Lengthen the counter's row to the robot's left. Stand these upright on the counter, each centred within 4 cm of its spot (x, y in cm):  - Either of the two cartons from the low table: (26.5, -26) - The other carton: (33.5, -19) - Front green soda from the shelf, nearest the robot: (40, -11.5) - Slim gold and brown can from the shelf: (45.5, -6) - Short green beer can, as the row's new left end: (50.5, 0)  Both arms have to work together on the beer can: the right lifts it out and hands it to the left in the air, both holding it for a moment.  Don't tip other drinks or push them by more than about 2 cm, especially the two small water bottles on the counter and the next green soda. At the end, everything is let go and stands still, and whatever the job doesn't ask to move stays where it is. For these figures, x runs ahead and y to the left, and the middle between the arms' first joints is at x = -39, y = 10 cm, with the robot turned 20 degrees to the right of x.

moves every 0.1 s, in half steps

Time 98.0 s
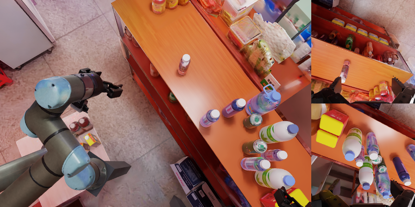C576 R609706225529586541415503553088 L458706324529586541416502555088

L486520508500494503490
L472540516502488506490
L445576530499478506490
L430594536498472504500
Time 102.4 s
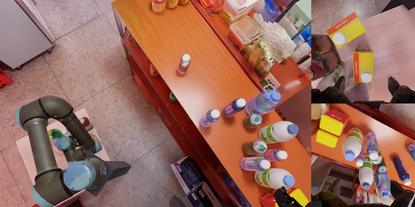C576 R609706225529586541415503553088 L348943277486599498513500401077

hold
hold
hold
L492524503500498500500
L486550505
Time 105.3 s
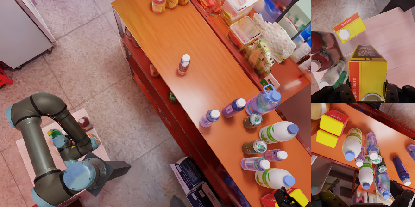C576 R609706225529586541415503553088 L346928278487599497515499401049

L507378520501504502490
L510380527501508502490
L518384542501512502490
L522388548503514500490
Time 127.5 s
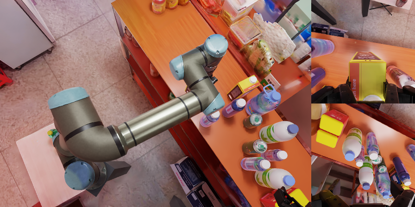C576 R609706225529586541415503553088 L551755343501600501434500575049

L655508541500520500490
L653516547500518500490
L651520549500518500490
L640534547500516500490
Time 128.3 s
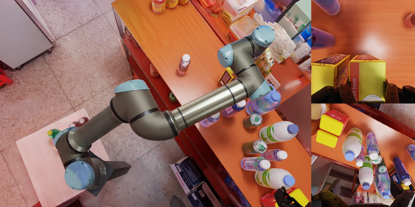C576 R609706225529586541415503553088 L592768357501600500447500585049

L506546501
L502524499
L502510499
hold
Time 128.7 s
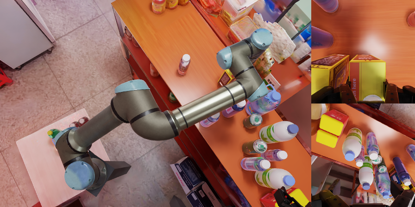C576 R609706225529586541415503553088 L593772357501600500447500585049

hold
L502506499501500502520
L502510499501500502520
L499486498501500502520
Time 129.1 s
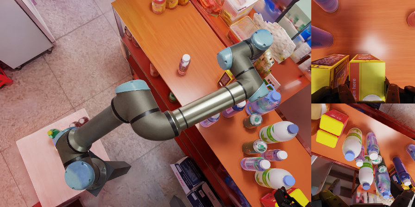C576 R609706225529586541415503553088 L593772356500600501447500585059

L496460498500500500515
L473426490502500499500
L454408484
L403436472505500494500
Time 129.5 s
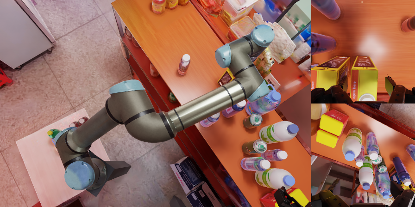C576 R609706225529586541415503553088 L588760354502600502447499585069

L369476466507502490500
L339510461508502487500
L343508463508502487500
L341514462508500487500
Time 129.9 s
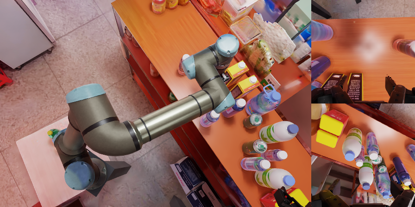C576 R609706225529586541415503553088 L561759347510599507448499586069

L343512461508500487500
L343510461508500487519
L344512462508502487519
L344520462509502486519
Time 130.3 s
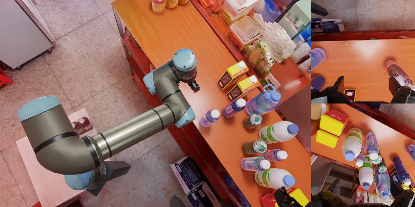C576 R609706225529586541415503553088 L532761340519598512449500586084

L345526464509502486508
L351548467512500482500
L358566472512500479500
L384602483514502475500
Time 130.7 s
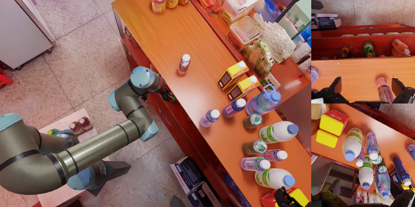C576 R609706225529586541415503553088 L506770335531593519449499586087

L407624491517502473500
L445648505518502470500
L469658512516500471500
L500660520514502472500
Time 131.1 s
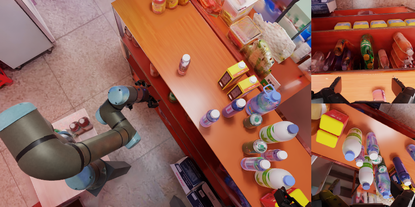C576 R609706225529586541415503553088 L497795336548583529450499586087

L511660522514502475500
L522654524512502476500
L522654524514500478500
L523650525512500476500
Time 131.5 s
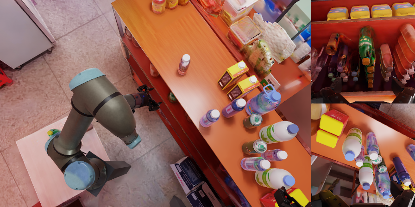C576 R609706225529586541415503553088 L501823341561571535451499587087

L522652524512500476500
L523650525512500476500
L522652524512500476500
L520642525512500479500
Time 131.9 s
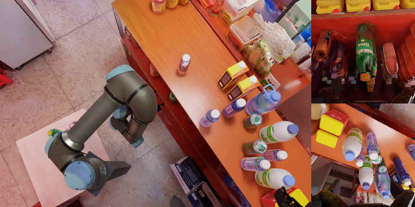C576 R609706225529586541415503553088 L506849345571557541451499587087

L518634522512502479500
L515600514508500484500
L509576509506500488500
L502538503
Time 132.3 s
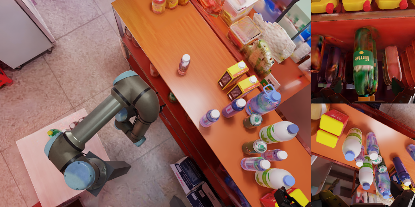C576 R609706225529586541415503553088 L509866348577547543451499587087

L500520503
L497504500
L497504500
L499504498
L499504498
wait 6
L516510505498494501500
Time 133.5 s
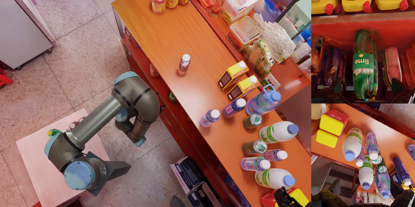C576 R609706225529586541415503553088 L509867348577547544451499587087

L534520510497488500500
L563536519497478500500
L576544524500472500500
L579546534500478500500
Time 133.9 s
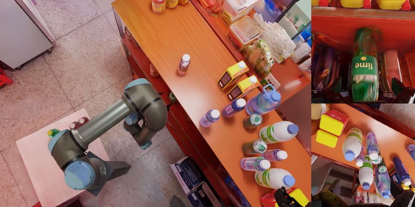C576 R609706225529586541415503553088 L520874352570548553440500580087

L568544540500488500500
L559538544
L555536542
L543528536
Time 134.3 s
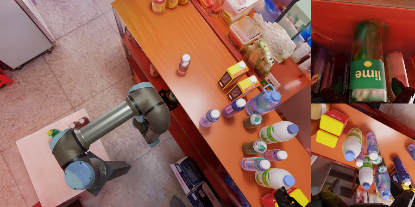C576 R609706225529586541415503553088 L531881359568548555437500578087

L533524528
L516514515
L507506507
hold
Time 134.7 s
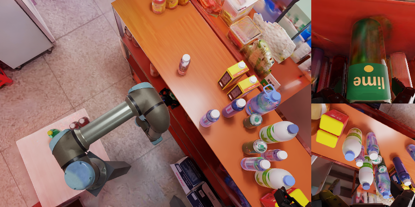C576 R609706225529586541415503553088 L534883362568548555437500578087

hold
hold
L501496502500500500460
L501492502500500500460
L500476500500500500460
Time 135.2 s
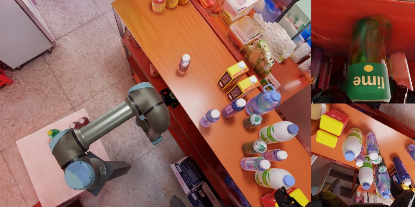C576 R609706225529586541415503553088 L534883362568548555437500578068

L500460500502500499460
L501466502502500499460
L504480502502500499460
L502494503500500500460
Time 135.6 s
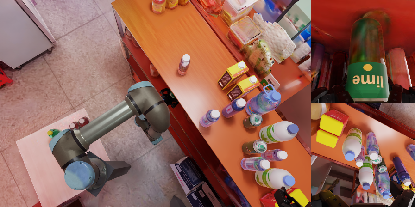C576 R609706225529586541415503553088 L533879362568548555437500578063

L502494503
L504494502
L503492500
L503494500
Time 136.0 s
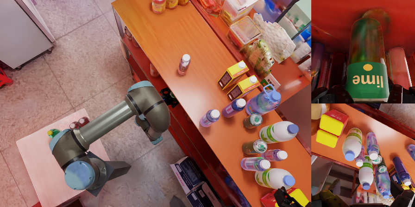C576 R609706225529586541415503553088 L534879362568548555437500578063

L500496500
hold
hold
L482494486
L462490471
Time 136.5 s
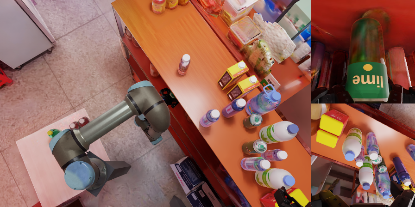C576 R609706225529586541415503553088 L532878361568548555437500578063

L430484447
L411482436
L399478425
L395480423
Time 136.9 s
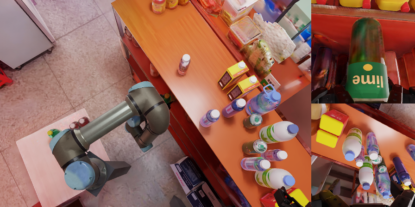C576 R609706225529586541415503553088 L517873349568547555437500578063

L401454418
L406430415500502500490
L445388431
L478362449500504500490
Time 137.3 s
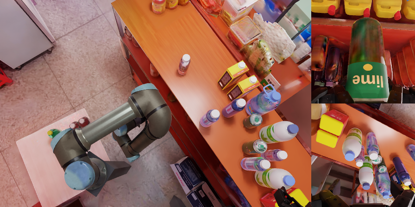C576 R609706225529586541415503553088 L503859336569547555438500578063

L509344464500504500490
L513344466500506500490
L517344468
L515344469500504500490
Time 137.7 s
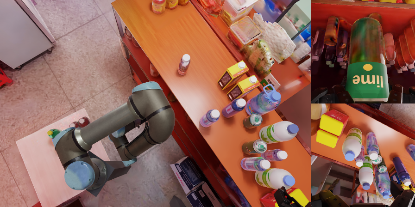C576 R609706225529586541415503553088 L505830330571547553440500580063

L515346469500504500490
L515344469500506500490
L517344468
L515344467498504501490
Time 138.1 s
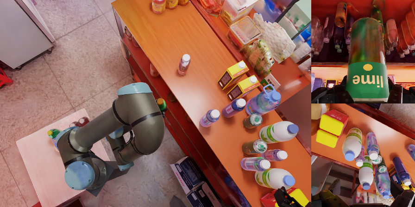C576 R609706225529586541415503553088 L508801324572547551443500582063

L517344468500504500490
L516344471500504500490
L539350492500504500490
L559358509500504500490
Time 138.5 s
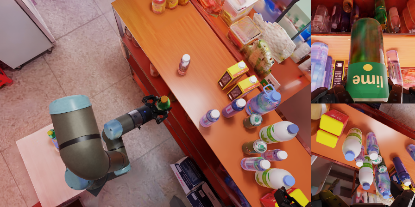C576 R609706225529586541415503553088 L513773320573548549445500583063

L592398549500506500490
L609436572
L622482600
L620502601500502500490
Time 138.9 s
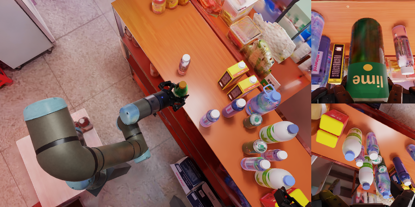C576 R609706225529586541415503553088 L533762334575547547447500585063

L619518606
L621518605
L621520605500502503490
L619522606
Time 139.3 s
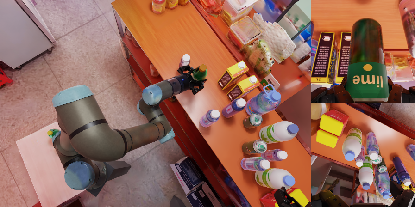C576 R609706225529586541415503553088 L555764353575547546448500585063

L615532607
L610544608500502500490
L594566600
L581584592
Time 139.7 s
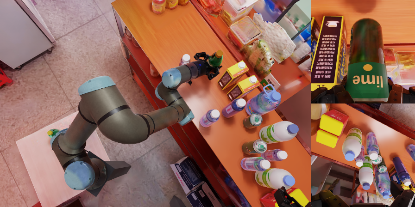C576 R609706225529586541415503553088 L574773372576547545449500586063

L548588559
L525584534
L503562508
L504546505
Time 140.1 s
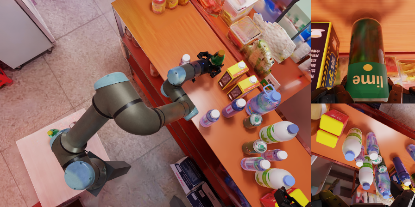C576 R609706225529586541415503553088 L579786377575547545449500586063

L500522500
L501514502
L500504500
L498506501
L498506501
L500506500
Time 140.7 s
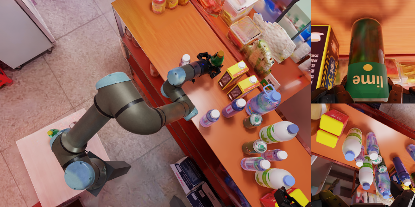C576 R609706225529586541415503553088 L579788378575547545449500586063

L500504500
hold
hold
hold
L500504500500500500514
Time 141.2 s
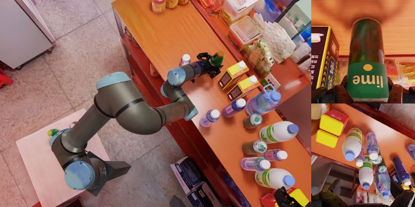C576 R609706225529586541415503553088 L579788378575548545449500586063

L500508500499500498511
L487494492499500498511
L474480484498500501509
L458448473
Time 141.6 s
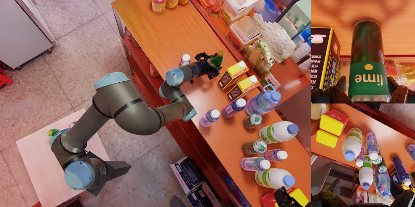C576 R609706225529586541415503553088 L577786376576548545449500586074

L453428470
L449414463
L449412460
L430430434498502501500
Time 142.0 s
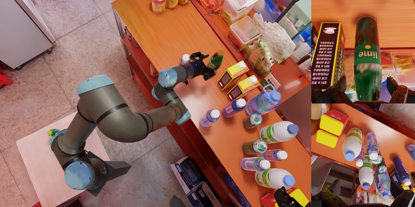C576 R609706225529586541415503553088 L567772369575548545449500586074

L411450411498504501500
L395480393498506504500
L396492390498508504500
R499510523500504503500 L393502387498508504500
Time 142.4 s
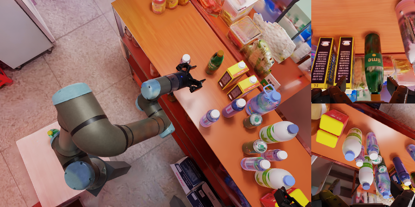C576 R610706225529586541415503553088 L549768351576550541452500588074

R498520546500508507500 L393502387498508504500
R496536577497514510500 L393506387498508504500
R496542587493518507500 L393510387496508505500
R494548598490520507500 L399530388497510507500
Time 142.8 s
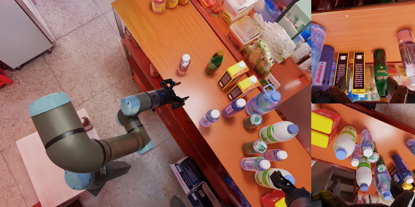C576 R609712239528589536421501561088 L530769330576553536457500590074

R494546598492520506500 L403546390497510507500
R494544598493518507500 L426584408497510510500
R496542597493518507500 L444608419496510508500
R496542597493518507500 L481640450495510511500
